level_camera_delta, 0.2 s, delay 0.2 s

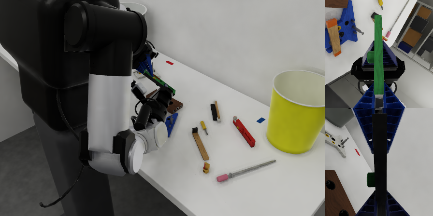R 0 691 1008, 12 1 99, 63 -77 -7, 12. L -49 650 1019, 51 48 -72, 63 -78 -7, 12. Camera 822, -1 62 78, 100 1 0

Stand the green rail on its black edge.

R500501500500500501513 L500501500500500500488
